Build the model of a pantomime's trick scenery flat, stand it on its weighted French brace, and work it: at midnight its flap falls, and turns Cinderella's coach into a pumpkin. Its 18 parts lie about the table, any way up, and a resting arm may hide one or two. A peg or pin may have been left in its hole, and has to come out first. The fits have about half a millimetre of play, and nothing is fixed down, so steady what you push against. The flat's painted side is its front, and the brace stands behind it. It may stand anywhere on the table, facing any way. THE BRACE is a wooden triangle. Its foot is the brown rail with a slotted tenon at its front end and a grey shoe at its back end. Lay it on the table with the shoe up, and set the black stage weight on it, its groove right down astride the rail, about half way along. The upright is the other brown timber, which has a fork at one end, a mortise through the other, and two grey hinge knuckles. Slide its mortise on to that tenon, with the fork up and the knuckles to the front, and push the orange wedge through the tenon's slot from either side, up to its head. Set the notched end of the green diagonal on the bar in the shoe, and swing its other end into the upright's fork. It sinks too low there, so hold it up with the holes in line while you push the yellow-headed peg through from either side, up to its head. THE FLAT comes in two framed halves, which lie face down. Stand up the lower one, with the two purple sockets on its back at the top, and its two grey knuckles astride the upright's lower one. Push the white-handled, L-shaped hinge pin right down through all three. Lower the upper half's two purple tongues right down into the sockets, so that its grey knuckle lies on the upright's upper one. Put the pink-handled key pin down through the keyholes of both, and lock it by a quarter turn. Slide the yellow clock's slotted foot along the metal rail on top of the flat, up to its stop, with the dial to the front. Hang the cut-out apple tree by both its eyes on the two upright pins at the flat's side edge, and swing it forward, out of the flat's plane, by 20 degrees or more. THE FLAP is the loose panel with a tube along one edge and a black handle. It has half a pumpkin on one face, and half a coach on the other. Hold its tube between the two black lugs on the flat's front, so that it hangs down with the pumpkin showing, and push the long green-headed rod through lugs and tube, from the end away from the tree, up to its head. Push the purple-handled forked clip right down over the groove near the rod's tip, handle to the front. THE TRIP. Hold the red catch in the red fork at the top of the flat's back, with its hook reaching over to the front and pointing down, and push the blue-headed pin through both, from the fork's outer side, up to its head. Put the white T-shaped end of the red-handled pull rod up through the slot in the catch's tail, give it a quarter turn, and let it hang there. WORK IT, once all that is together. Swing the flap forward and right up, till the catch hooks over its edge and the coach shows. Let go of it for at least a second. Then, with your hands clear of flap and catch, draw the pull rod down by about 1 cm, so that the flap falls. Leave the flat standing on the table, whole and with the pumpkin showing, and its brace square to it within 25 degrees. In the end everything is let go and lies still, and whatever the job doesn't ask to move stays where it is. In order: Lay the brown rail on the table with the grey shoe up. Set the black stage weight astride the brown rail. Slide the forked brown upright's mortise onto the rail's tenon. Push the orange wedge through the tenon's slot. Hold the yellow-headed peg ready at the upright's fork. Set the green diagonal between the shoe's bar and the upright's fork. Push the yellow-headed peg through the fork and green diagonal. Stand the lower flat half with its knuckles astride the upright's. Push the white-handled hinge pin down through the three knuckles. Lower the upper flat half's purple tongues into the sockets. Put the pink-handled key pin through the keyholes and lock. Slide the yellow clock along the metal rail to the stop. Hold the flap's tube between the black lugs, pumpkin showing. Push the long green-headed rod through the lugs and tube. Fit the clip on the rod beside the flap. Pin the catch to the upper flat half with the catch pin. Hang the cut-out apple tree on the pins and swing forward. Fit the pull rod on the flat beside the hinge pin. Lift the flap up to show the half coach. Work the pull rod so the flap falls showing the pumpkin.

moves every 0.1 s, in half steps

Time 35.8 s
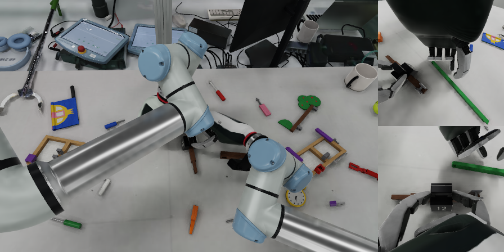C558 R509683355431571486480501598035 L478688380514582556454555430026

R500504500
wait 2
R500508500
R500516500
R500520500
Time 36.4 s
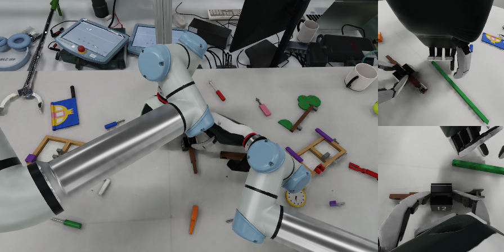C558 R509685355431571486480501598035 L478688380514582556454555430026

R500518498500500498490
R500512498
R500506500
hold
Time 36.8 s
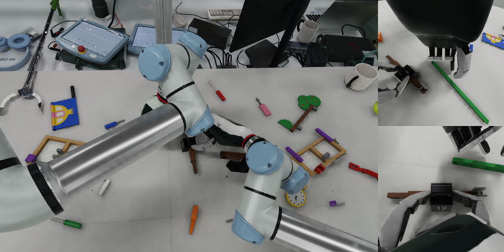C558 R509687355431571486481500598036 L478688380514582556454555430026

R500504498
R502504498
R502504498
R502504498
R502504498
R502504498
R502504498
R502504498
R502504498
R502504498
R502504498498500500514
R502504498498500500508
R502504498
hold
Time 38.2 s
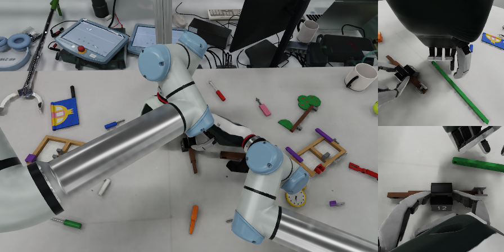C558 R509687355431571486481501598036 L478688380514582556454555430026

hold
hold
R502498498500500500516
R502496498500500500516
R502496498500500500509
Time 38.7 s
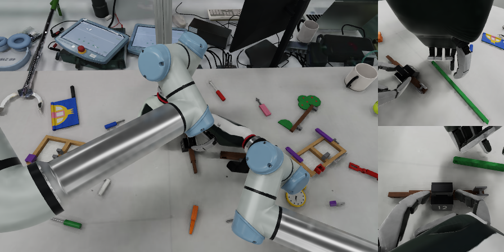C558 R509687354432571486481501598045 L478688380514582556454555430026

R502498500500500500505
hold
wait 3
R510488502 L496498489494492499507
R518480504 L491498475491484496507
